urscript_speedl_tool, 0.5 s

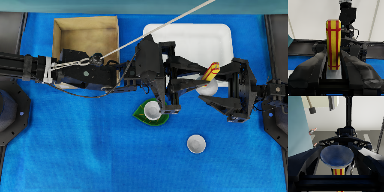R 148 578 196, -99 -3 12, -12 -7 -99, 53. L 131 516 196, 100 4 4, 4 0 -100, 21. Camera 798, 0 96 28, 100 0 0

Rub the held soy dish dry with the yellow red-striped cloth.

speedl(in_tool([0.000, 0.000, 0.000, 0.00, 0.00, 0.03]), a=5) # right
rq_move(212) # right
speedl(in_tool([-0.026, 0.000, 0.012, 0.00, 0.00, 0.00]), a=5) # left
rq_move(255) # left
